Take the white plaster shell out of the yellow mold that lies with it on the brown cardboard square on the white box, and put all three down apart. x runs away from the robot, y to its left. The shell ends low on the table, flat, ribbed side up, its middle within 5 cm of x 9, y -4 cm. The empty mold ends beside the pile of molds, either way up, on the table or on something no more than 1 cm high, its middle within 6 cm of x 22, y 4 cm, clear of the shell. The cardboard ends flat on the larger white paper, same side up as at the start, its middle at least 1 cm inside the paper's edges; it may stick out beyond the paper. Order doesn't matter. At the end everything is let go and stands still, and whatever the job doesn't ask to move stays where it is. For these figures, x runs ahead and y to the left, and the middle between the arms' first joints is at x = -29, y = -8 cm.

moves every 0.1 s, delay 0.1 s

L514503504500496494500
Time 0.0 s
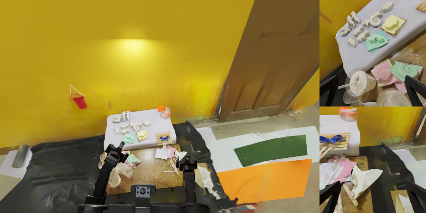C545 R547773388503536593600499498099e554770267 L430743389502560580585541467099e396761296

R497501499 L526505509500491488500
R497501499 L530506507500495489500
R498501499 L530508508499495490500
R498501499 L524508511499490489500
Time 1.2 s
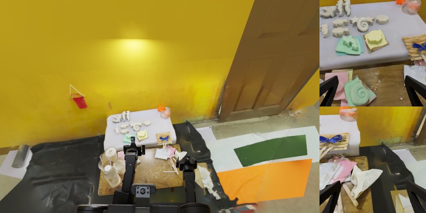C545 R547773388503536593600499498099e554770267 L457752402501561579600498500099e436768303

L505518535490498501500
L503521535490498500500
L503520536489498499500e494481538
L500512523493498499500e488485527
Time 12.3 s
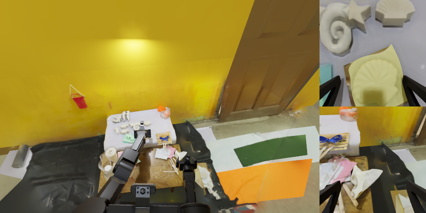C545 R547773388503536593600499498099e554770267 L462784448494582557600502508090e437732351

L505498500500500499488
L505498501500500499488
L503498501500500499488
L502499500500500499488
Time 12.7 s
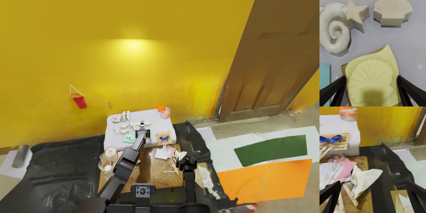C545 R547773388503536593600499498099e554770267 L463784449494582557600501508076e437732351

L501500500500500499494
L501500500500500499494
L500493500500500500494
L500485500500500500504
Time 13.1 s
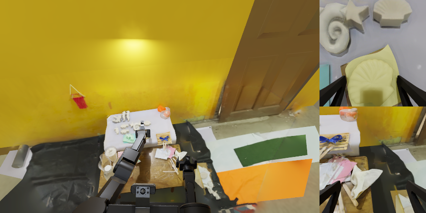C545 R547773388503536593600499498099e554770267 L463783448495583556600501508075e437732351

L500478502
L499477502
L497485502
L494494502502501502500e492498501
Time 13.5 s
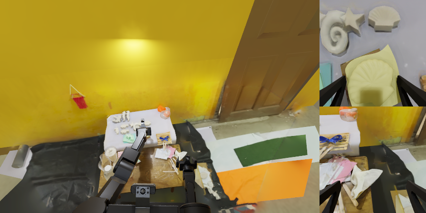C545 R547773388503536593600499498099e554770267 L466776448497583556600498508075e437732351

L492501500e492499501
L490500501501500503500
L493500501
L494500500
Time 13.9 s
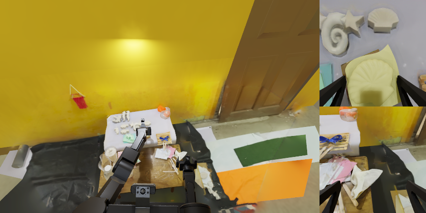C545 R547773388503536593600499498099e554770267 L466776448497583556600498508075e436732351

L495500500
L496500501
L499502500
L500502499
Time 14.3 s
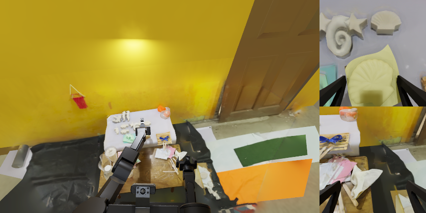C545 R547773388503536593600499498099e554770267 L464775449496582557600499508075e435732351

L500502499
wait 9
L505500486500502500500
L511500472500503500500
L515500466502505499500
L512494481503504499500
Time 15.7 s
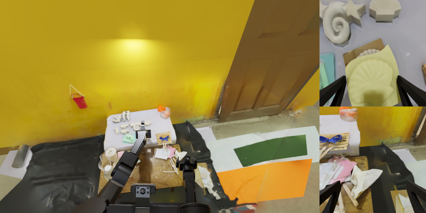C545 R547773388503536593600499498099e554770267 L466778441497583555600500506075e433738346

L511489482503504499500
L511492474502504500500
L513496466502505499500
L509498477501503499500e490511487
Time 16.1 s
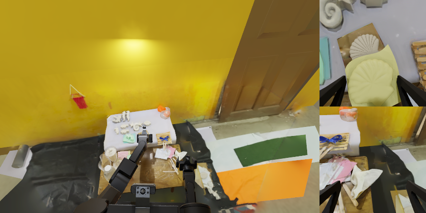C545 R547773388503536593600499498099e554770267 L470778430500583556600500500075e430746339

L500496481503502500500e485509488
L494496477503503500500
L493503466502504499500
L497505475
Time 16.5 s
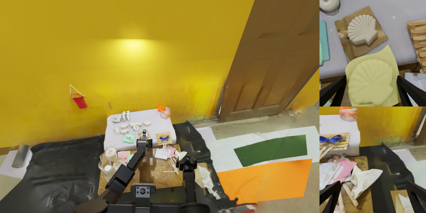C545 R547773388503536593600499498099e554770267 L470779420502582556600499497075e425751332

L497506483
L495509485503502500500
L492514482
L493528486
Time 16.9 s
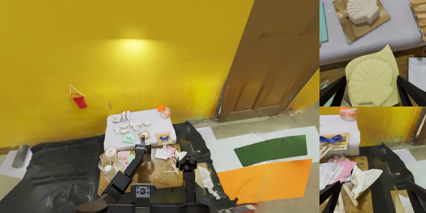C545 R547773388503536593600499498099e554770267 L467784411504582557600499495075e421757325

L499528496
L501520499
L499517497497499500500
L502512499
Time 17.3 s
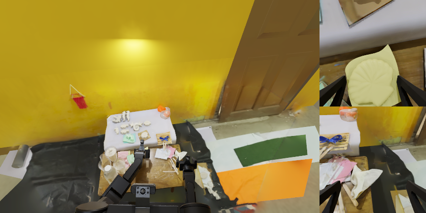C545 R547773388503536593600499498099e554770267 L465793409502581558600501495075e419759320

L503510500
L505509499
L505506499499500499514
L505503499499500498514
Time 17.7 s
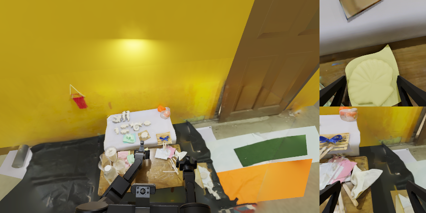C545 R547773388503536593600499498099e554770267 L464796409502581558600502495077e419759319

L505502499499500498510
L505501500
L505501500
L505501500
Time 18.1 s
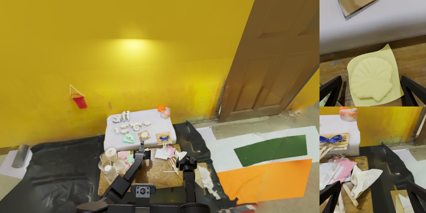C545 R547773388503536593600499498099e554770267 L465796409502581558600501494089e420759319

L503501500
L500486502
L499472504
L507457516502498500506
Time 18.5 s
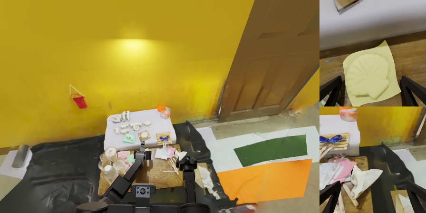C545 R547773388503536593600499498099e554770267 L466796407503584554600500494089e421759320

L513446528504496500506
L523443535504496499508
L527450533502495499505
L515473520500497501500
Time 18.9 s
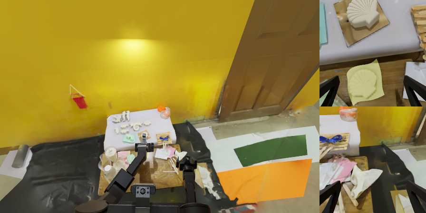C545 R547773388503536593600499498099e554770267 L471779416500583556600499501097e425754329

L503491508
L496502500
L495503500
L495502500
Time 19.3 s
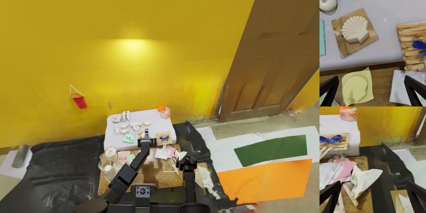C545 R547773388503536593600499498099e554770267 L475773420500583556600498502098e430750335

L496501500
L496501500
L497501500
L498501500
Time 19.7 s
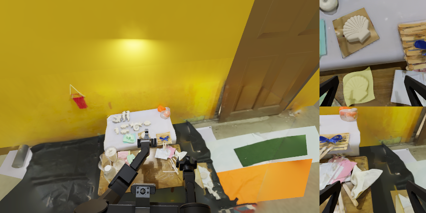C545 R547773388503536593600499498099e554770267 L475773420499583556600499502098e430750335

hold
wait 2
L499501504501499500500e501499502
L499504514502497499500e504494507
L498507526502494498500e509486516
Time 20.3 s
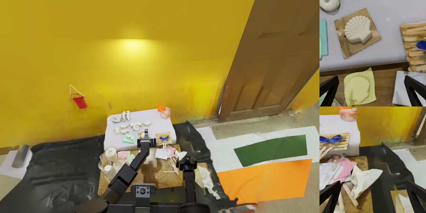C545 R547773388503536593600499498099e554770267 L474775421498582557600500504098e430749335

L496506537503491499500e514478524
L496502542504490499500e519472529
L496504538503489500500e521471528
L488506532503487501500e520471525
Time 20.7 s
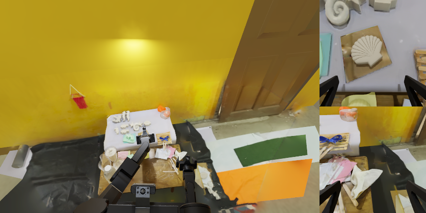C545 R547773388503536593600499498099e554770267 L469778435491579561599498517098e433743343

L485506525502488502500e517473521
L487502518501491503500e514477517
L496500510500495501500e511484511
L504497505e507492505
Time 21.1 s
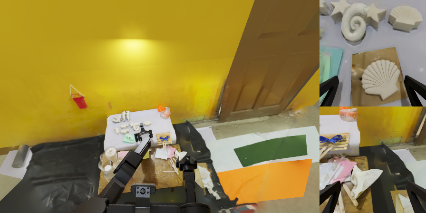C545 R547773388503536593600499498099e554770267 L462781444478575562595502531098e438734350

L508496502
L510494502
L510493503
L510493503
L510493503
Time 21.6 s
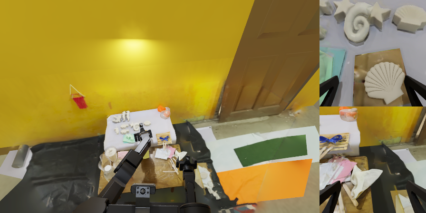C545 R547773388503536593600499498099e554770267 L461782444477576561595503532098e439733350

L508494503
L503496502
hold
hold
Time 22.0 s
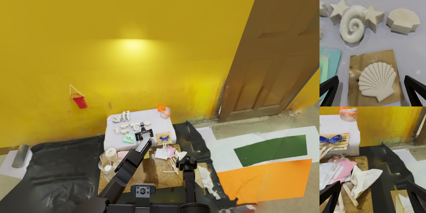C545 R547773388503536593600499498099e554770267 L463780445478575562595501532098e440732351

hold
L501503501
L501506502
L502507502
L503507501499499500500
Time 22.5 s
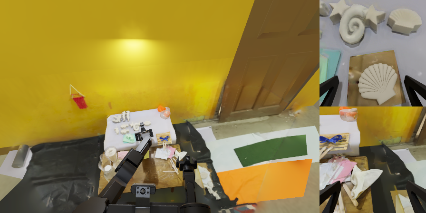C545 R547773388503536593600499498099e554770267 L463781446478575562595501533098e441731351

L503508502
L503508502
L500506500
L500504499
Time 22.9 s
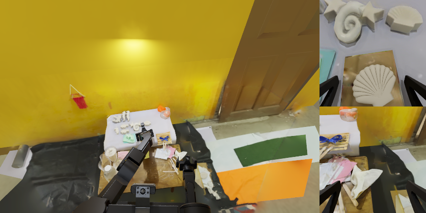C545 R547773388503536593600499498099e554770267 L464784447478575562594500533098e444729352

hold
hold
hold
hold
